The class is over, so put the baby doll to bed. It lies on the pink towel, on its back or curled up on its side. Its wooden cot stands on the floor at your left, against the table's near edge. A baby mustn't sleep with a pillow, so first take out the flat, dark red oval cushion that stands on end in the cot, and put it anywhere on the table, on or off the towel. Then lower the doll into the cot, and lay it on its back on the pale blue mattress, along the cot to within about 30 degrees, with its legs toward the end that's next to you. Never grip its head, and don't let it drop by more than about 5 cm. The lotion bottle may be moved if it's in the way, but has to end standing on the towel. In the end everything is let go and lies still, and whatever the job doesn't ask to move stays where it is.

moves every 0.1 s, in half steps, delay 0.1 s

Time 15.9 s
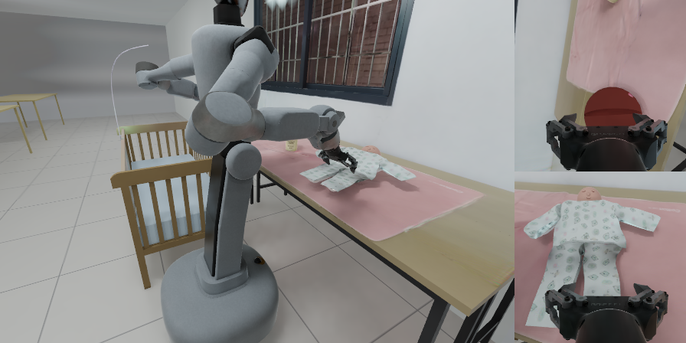C522 R583583467548572550568505427102e478522370 L458571667565560546459579454101e365500556

R497512508497498505500
R499508510496498503500
R499508510e544478484
R501504508498498502500e546466480
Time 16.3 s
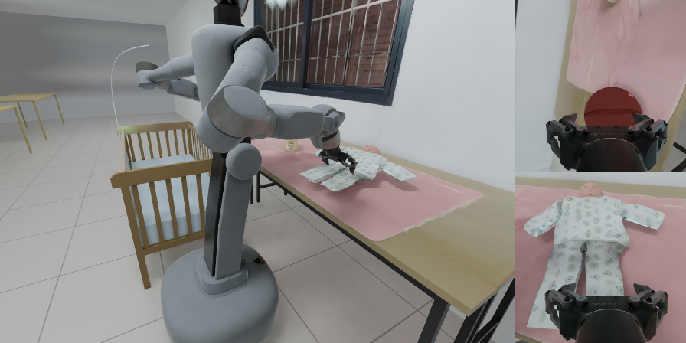C522 R583585469546574549569505428102e486519366 L458571667565560546459579454101e365500556

R498506500
hold
hold
hold
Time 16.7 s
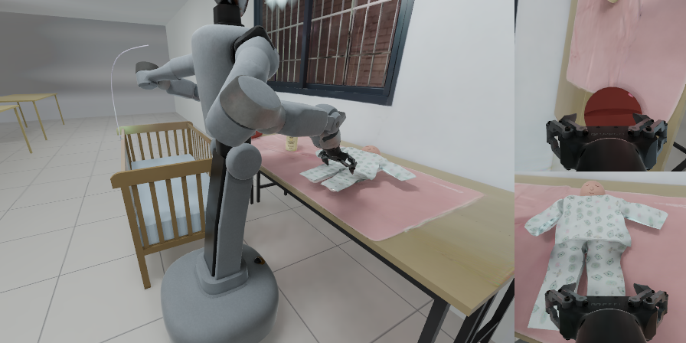C522 R583585470545574549569506428102e492515364 L458571667565560546459579454101e365500556

hold
R507522505
R513544508
R520560515500502502500e566498497
R525564521e583500499
R523556523
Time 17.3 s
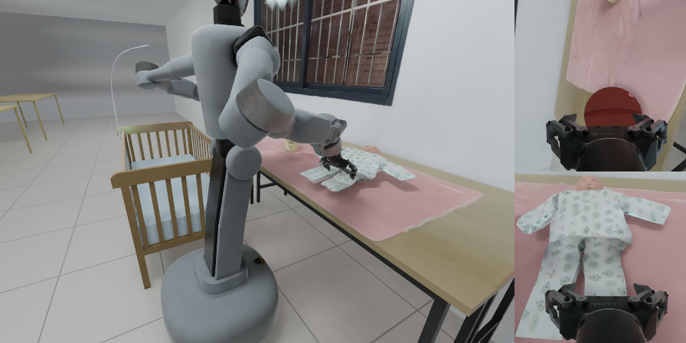C522 R586593473546574549568506427102e499516364 L458571667565560546459579454101e365500556

R521546523
R516522516e547496504
R514520514e547490502
R512522513
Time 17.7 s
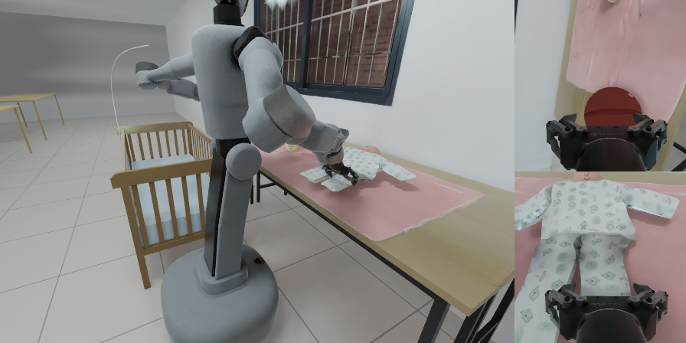C522 R590601477545574549568507427102e509518366 L458571667565560546459579454101e365500556

R512524514
R507514509e525500505
R505510509e529492502
R507512507
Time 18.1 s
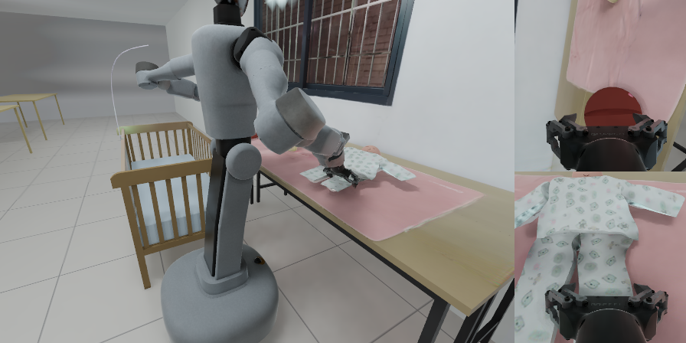C522 R592604479545574549568506427102e514520367 L458571667565560546459579454101e365500556

R507512509
R505510507
R503510508e521496503
R503510508e525492503
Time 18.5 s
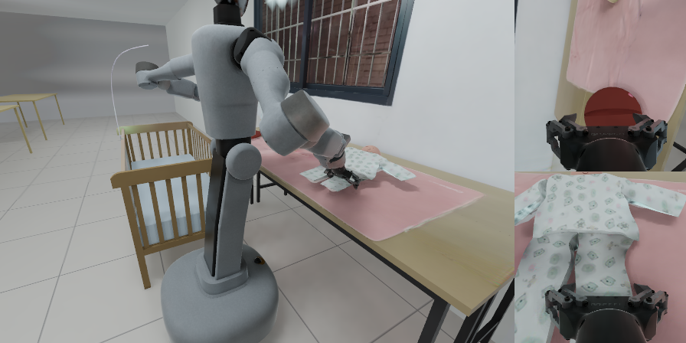C522 R593606480546574549568506427102e517521368 L458571667565560546459579454101e365500556

R505510505
R503506506
R501504504500500500460
R498502502500500500460e508494499
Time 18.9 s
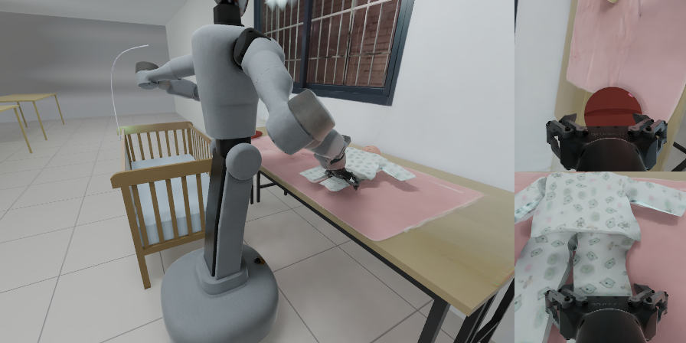C522 R594608481545574549569506427098e520520368 L458571667565560546459579454101e365500556

R500502500500500500460e508492499
R500500500500500500460
R500500500500500500460
R500500500500500500460
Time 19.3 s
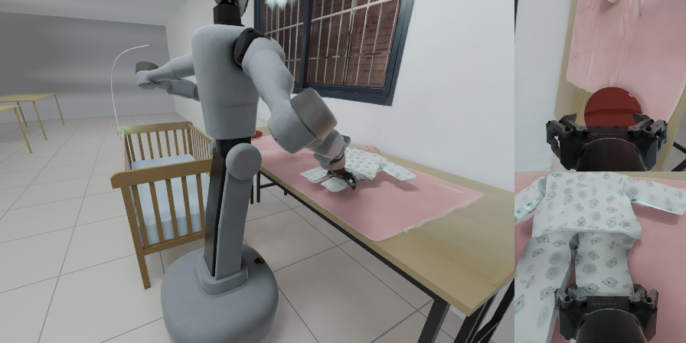C522 R594608481545574549569506427084e521520368 L458571667565560546459579454101e365500556

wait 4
R500490502498500502490
R500480502495500505490
R493462511491504507490
R489448522491508509490e530502510
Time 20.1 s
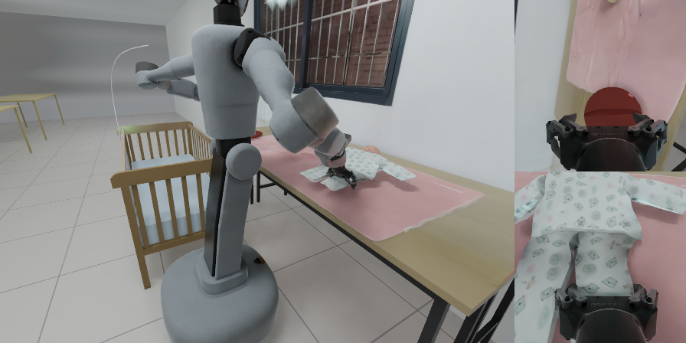C522 R593607481544577547568506427084e521519368 L458571667565560546459579454101e365500556

R476448546495516507490e522534525
R469456557496520503490
R472470548502514500490
R471478552504514499490
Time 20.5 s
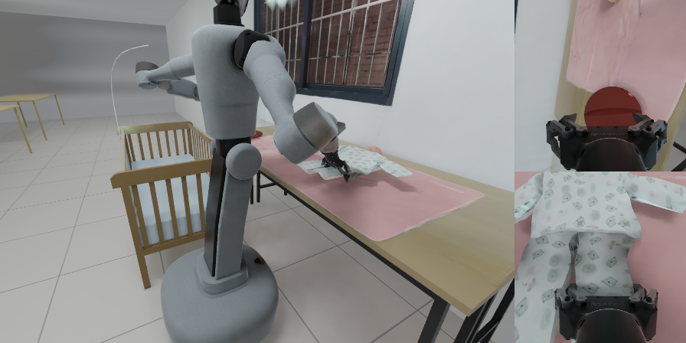C522 R588601485543583536559505419084e524527373 L458571667565560546459579454101e365500556

R462484560502520500490e505568554
R465486555504516499490e518548546
R471488556504516497490
R463494566506522497490
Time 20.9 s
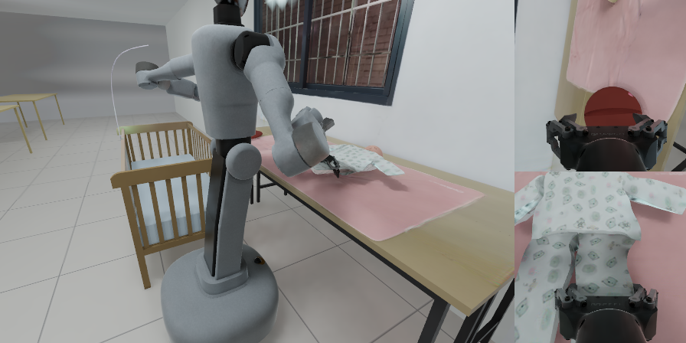C522 R582599494547583530549505413084e524539382 L458571667565560546459579454101e365500556

R468494559506518497490e504554562
R471502552506516497490e512540555
R475508550503514494490
R474510548503512495490
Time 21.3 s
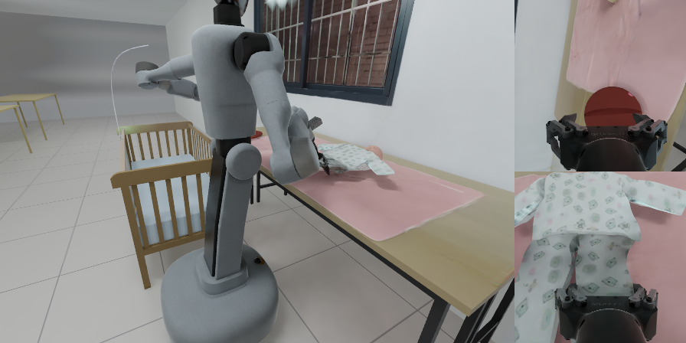C522 R576600503552581525536505407083e523550394 L458571667565560546459579454101e365500556

R481512537505510495490
R486514530505508493490
R485516524503506495490
R489512520503504495490
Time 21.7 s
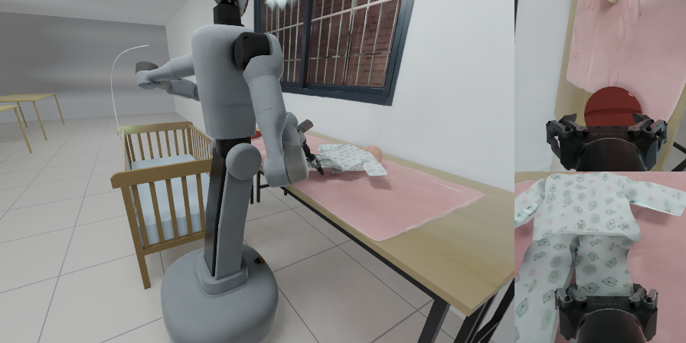C522 R572603510559578521528505404083e518558403 L458571667565560546459579454101e365500556

R492506515
R493508509e470508504
R495508509504498497490e466508503
R493512507
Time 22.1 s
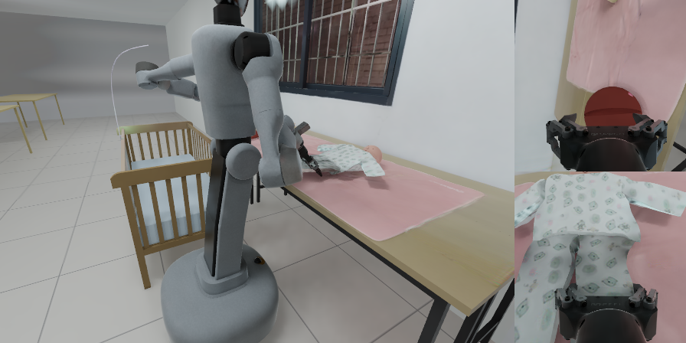C522 R571605511561576521526505404083e515559405 L458571667565560546459579454101e365500556

R493512505502500498490
R495514505501500496490
R495514505e470506502
R494510503e472506502
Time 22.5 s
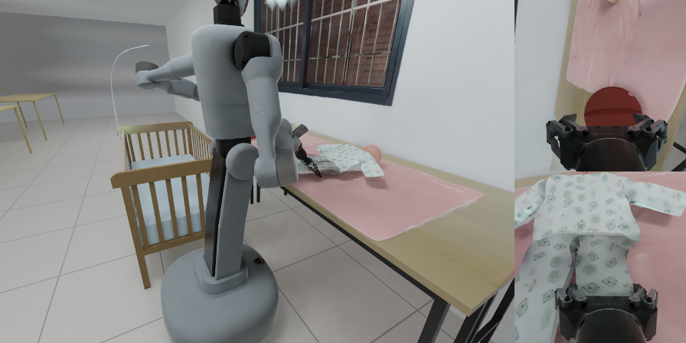C522 R571607512563574522526506404083e512560405 L458571667565560546459579454101e365500556

R492508503
R494504503
R494504501
R494504501
R494504503
R494504503
R496502501
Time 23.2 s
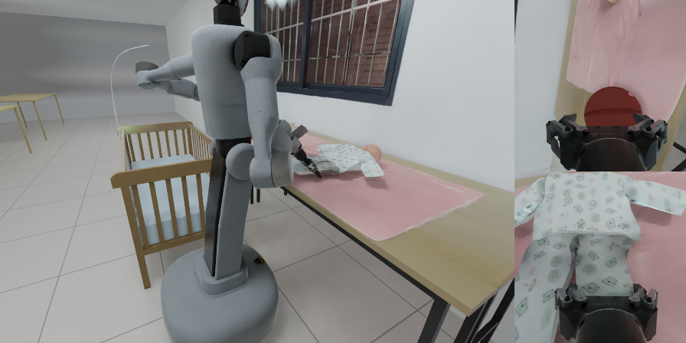C522 R571607512564574522526506404083e509560405 L458571667565560546459579454101e365500556

R496502501
hold
hold
hold
R498500502500500500519
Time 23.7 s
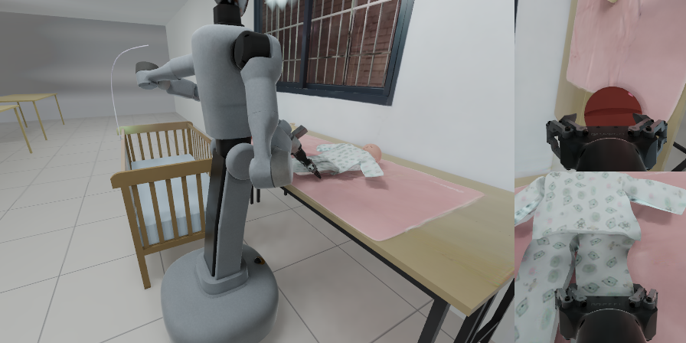C522 R571608512563574522526506404083e509560405 L458571667565560546459579454101e365500556

R498500502500500500519
R500500500500500500517
R508496497500502498506
R508496497
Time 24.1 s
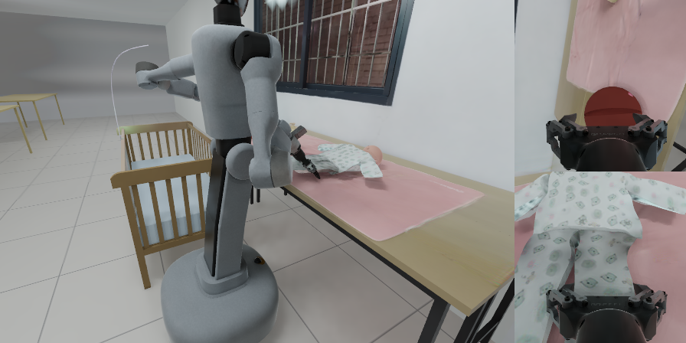C522 R570608513563575522527506404101e508560406 L458571667565560546459579454101e365500556

R506498497
R504498497
R502486498
R500472498
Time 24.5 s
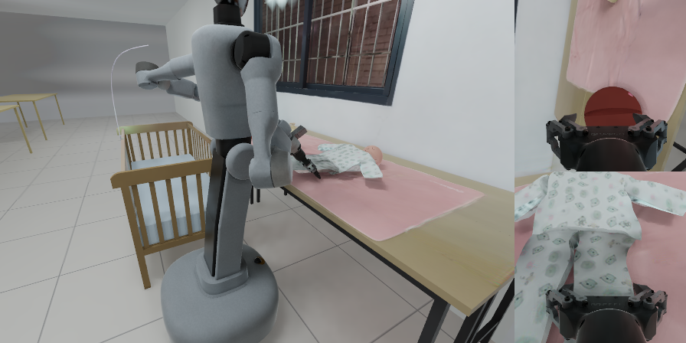C522 R570608512563574522527506404101e508560406 L458571667565560546459579454101e365500556

R496448501
R496430501e475508509
R503410495e473508512
R508404485
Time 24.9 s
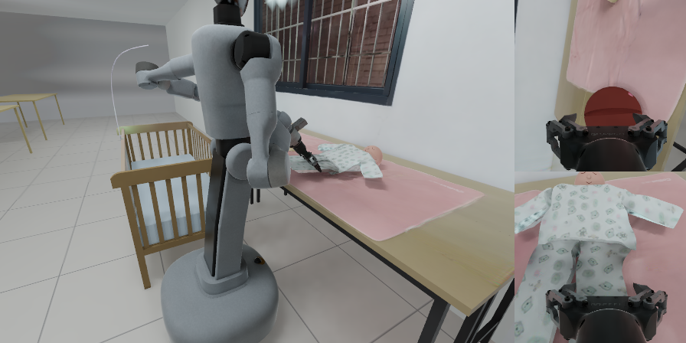C522 R570598511563575521527505404101e507561407 L458571667565560546459579454101e365500556

R522400469504498497500
R529402458504496497500
R532428441501492496500
R530452437501490496500e546438405
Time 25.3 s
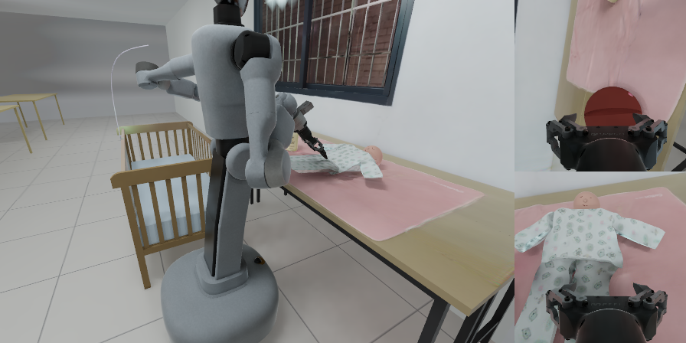C522 R573582506562575523528505404101e506561406 L458571667565560546459579454101e365500556

R527470434497490496500e558416391
R529474431497490494500
R527482430499490494500
R524488428497488496500e542342381
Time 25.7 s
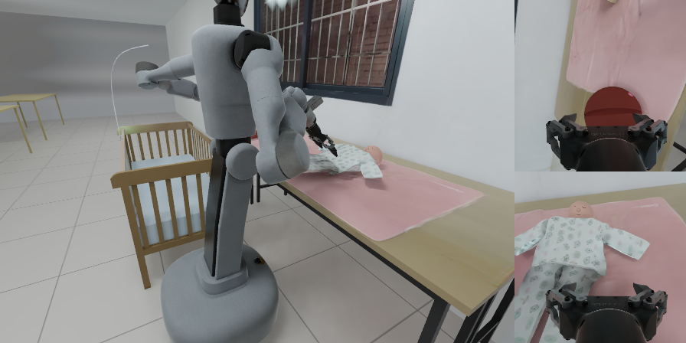C522 R579575492562573528536506407101e515542384 L458571667565560546459579454101e365500556

R524488428495488497500e552310390
R528486424495488493500
R523490428495488495500
R519494429494486497500
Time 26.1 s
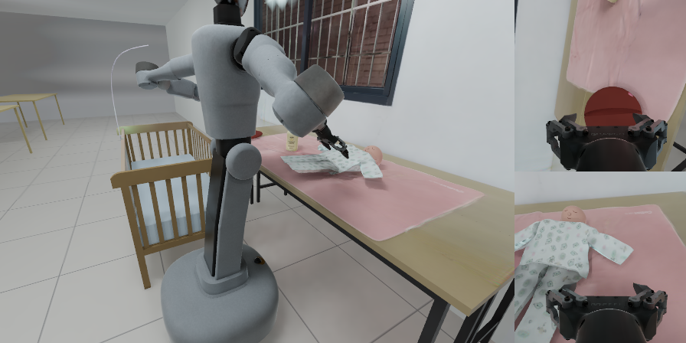C522 R584572478562571533542505410101e520509364 L458571667565560546459579454101e365500556

R519494433496484499500e351484470
R525496416496490499500e333502476
R523500428
R516498453498498498500
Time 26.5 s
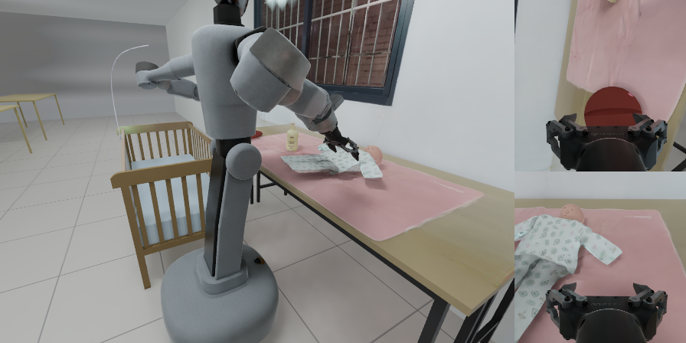C522 R587571468559571538552502414101e504498359 L458571667565560546459579454101e365500556

R512496466500494500500
R513498462498496500500e473466496
R512498470e489460495
R505500477498496498500
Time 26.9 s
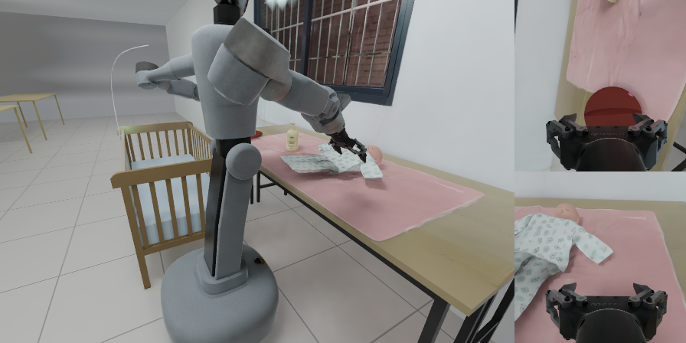C522 R590570460559571539554501416101e495494358 L458571667565560546459579454101e365500556

R504500483
R504500483e496476499
R504500487500498500500e504472497
R503502490
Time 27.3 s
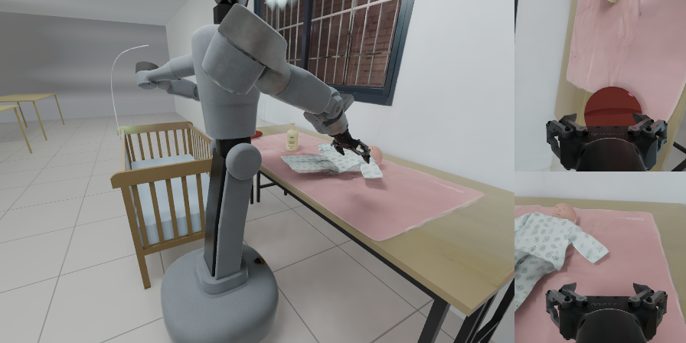C522 R591569457559571539555500417101e493490358 L458571667565560546459579454101e365500556

R504500487
R503498490500498500500
R501500494
hold
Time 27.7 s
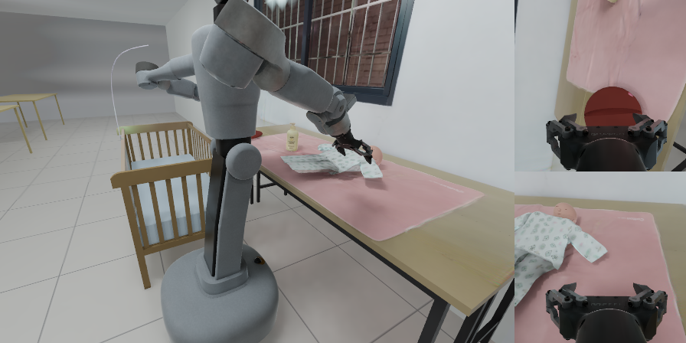C522 R592569455558571540556500417101e492488358 L458571667565560546459579454101e365500556

hold
hold
L506496501500502498500e501500504
L524488501499504494500e502500512
L553474501500506488500e503498524
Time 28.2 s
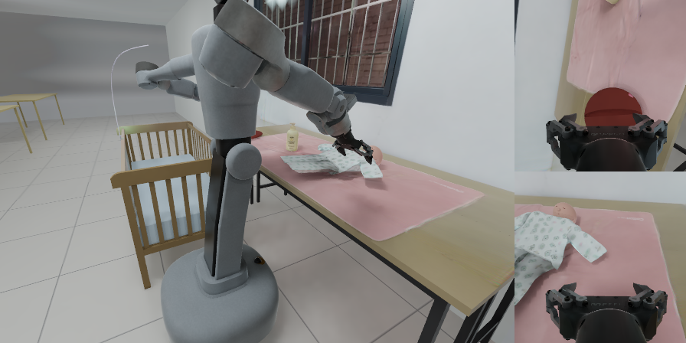C522 R592569455558571540556500417101e492488358 L459571667566559545460580454101e365500556

L582460497500510482500e505496538
L608448489499514478500e509494549
L627434483498516472500e512492559
L644422472496518468500e517488568
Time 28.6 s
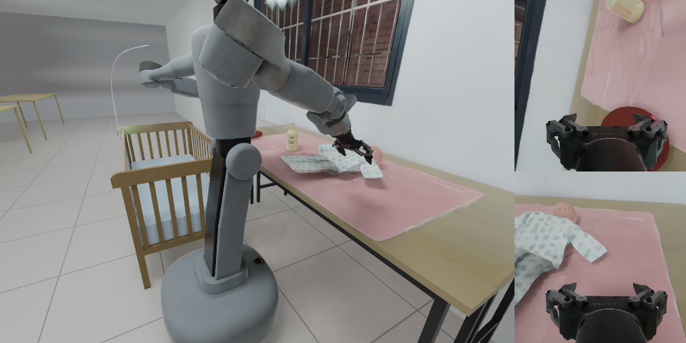C522 R592569455558571540557500418101e492488358 L476562666577549540469584456101e367499564

L656414461491520465500e523486578
L663404450489522461500e530484585
L663398439485524462500e538482590
L664392427480524460500e547480592
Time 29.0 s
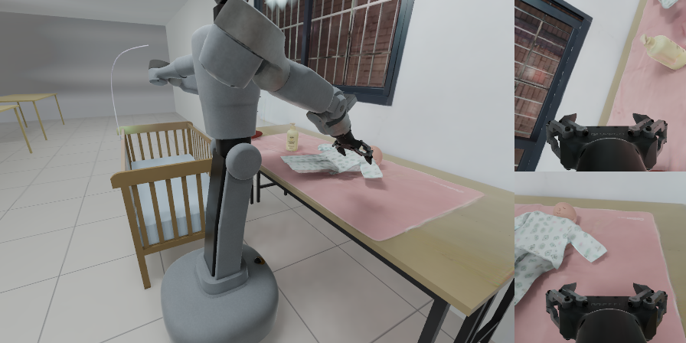C522 R592569455558571540557500418101e492488358 L508542658592528526486587453101e372496580

L662388417476522459500e555478595
L655390406473522461500e564476596
L648394401467522464500e576474595
L640402398461520467500e585472593
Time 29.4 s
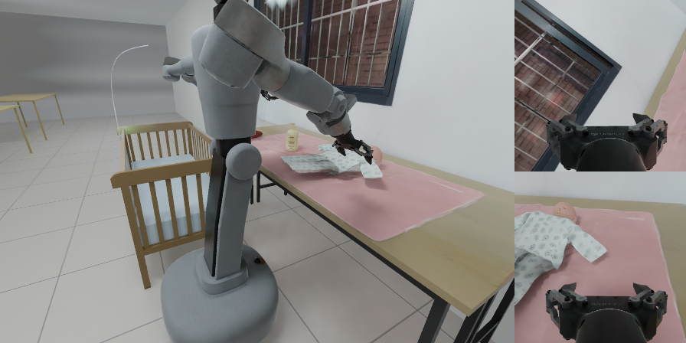C522 R592569455558571540557500418101e492488358 L541518642600503510504578438101e384492599

L631416395458518471500e595470588
L623430394455518478500e604470583
L617450393451516484500e613468575
L611470394448512491500e620468566
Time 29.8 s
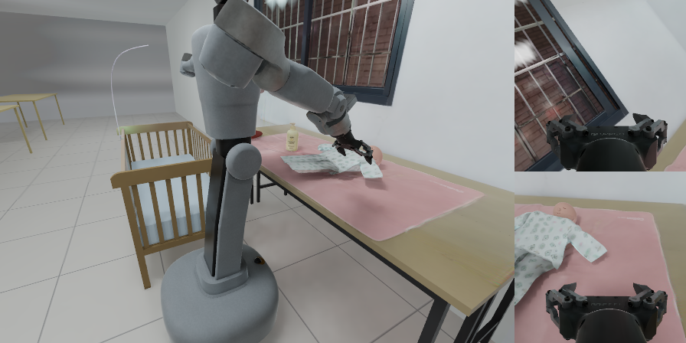C522 R592569455558571540557500418101e492488358 L567501623599484501509553416101e404486616

L604492389449510499500e627470555
L595514386450510507500e629470545
L585538383452508515500e634466534
L575560381455504522500e636470522
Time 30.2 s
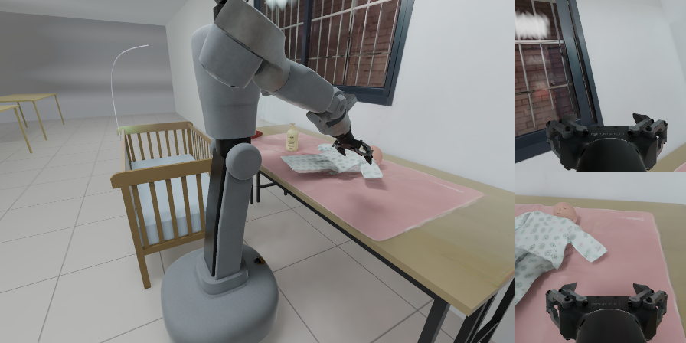C522 R592569455558571540557500418101e492488358 L588500603599485502505518402101e430480627

L560582375460504530500e637472512
L541600371464502535500e635472500
L521616372471500538500e632474490
L502622370475500542500e628476478
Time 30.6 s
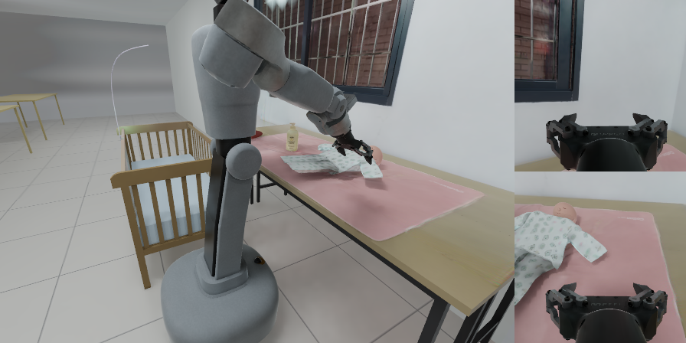C522 R592569455558571540557500418101e492488358 L599518579600509504505489401101e457474629

L479632378482500545500e621480471
L460630384488500546500e612482464
L442628397492500547500e605484457
L429620409498500545500e597484454
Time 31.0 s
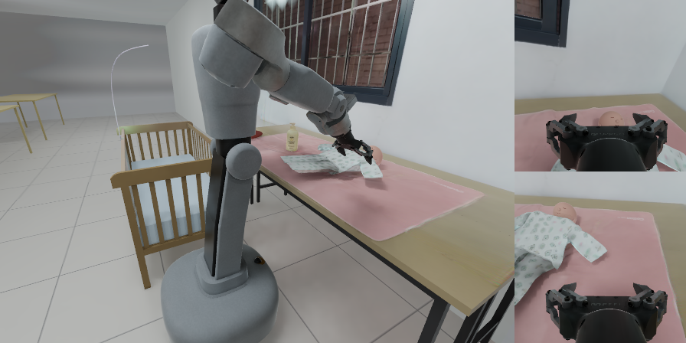C522 R592569455558571540557500418101e492488358 L594545556591541503512479403101e481470623

L419610424504500544500e590488451
L412596435506500542500e580490451
L410584448509500537500e570492452
L412572460511502533500e562494453
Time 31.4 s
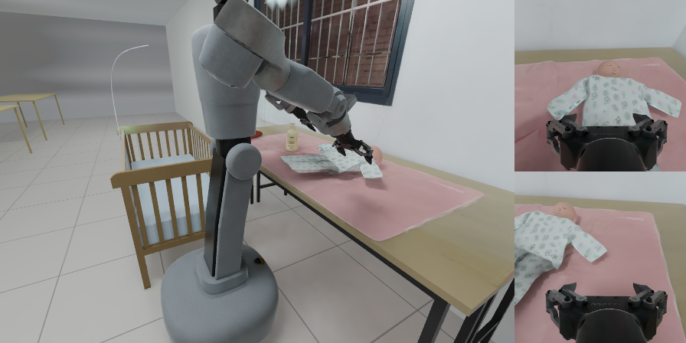C522 R592569455558571540557500418101e492488358 L579565544576564505519485403101e497467615

L419560471510502529500e551494457
L431546481509500523500e542496464
L444534487508500517500e532496469
L458524492506502513500e523498479
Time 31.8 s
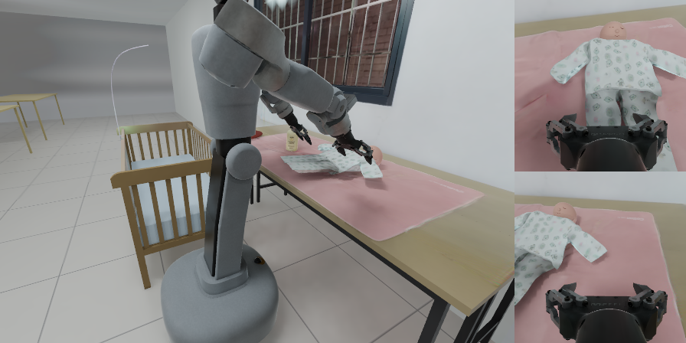C522 R592569455558571540557500418101e492488358 L562578537560579511521497402101e508466606

L475514495503502508500e513498488
L490506497e505500493
L496502501
L500500500
